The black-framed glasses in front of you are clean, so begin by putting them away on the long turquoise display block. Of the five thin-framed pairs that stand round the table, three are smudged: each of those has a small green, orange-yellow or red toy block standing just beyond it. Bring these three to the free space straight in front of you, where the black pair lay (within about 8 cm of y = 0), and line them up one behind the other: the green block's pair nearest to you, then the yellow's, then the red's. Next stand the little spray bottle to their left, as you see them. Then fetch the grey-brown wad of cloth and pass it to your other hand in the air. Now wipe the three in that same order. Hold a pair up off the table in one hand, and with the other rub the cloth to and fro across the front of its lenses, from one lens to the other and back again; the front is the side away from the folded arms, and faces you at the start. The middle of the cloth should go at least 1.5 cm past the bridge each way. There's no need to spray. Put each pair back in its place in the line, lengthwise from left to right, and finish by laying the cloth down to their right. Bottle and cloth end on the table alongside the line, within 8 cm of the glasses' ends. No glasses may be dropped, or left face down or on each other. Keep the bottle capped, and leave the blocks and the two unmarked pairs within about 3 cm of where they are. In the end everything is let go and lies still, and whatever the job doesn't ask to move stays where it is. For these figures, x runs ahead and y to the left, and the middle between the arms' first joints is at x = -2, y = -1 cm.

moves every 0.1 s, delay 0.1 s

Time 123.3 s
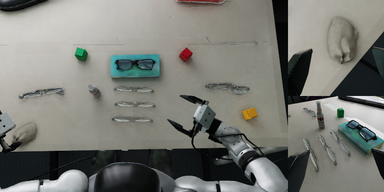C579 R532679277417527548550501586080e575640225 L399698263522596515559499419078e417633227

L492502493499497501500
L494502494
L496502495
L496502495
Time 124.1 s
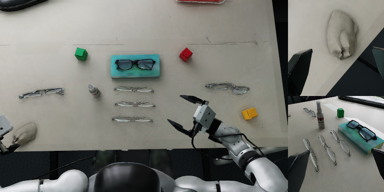C579 R532679277417527548550501586080e575640225 L397698262521597515560499420078e417634228

hold
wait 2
L500511498500503500500
L501521497500505500500
L500526497500505500500
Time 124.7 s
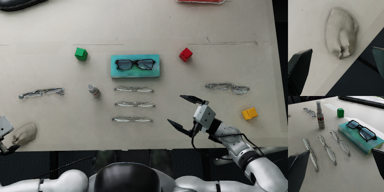C579 R532679277417527548550501586080e575640225 L397702261522597513558498419078e417636229

L499525498501503501500
L498523499
L498521500
L498515501
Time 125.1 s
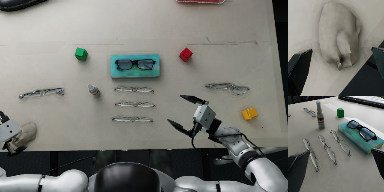C579 R532679277417527548550501586080e575640225 L398711260522597513556498417078e416640233

L498511500
L498506499500500500460
L499505498499500500460
L501504499499500500466
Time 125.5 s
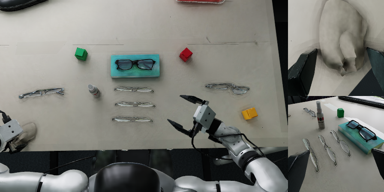C579 R532679277417527548550501586080e575640225 L397713261522596515556500417059e416643234

L501504498498500500477
L501504498498500500477
L501504498498500500477
L501489498
L501473498
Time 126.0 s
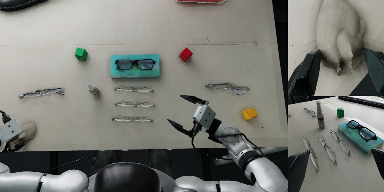C579 R532679277417527548550501586080e575640225 L397713261522596515556500417054e416642234

L502461496
L501459495
L502475497
L502490499
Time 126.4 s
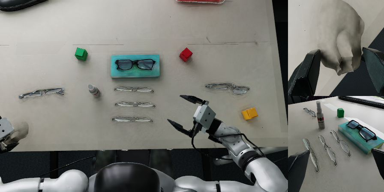C579 R532679277417527548550501586080e575640225 L396700261521597514557500418054e417635229

L502499500
hold
hold
hold
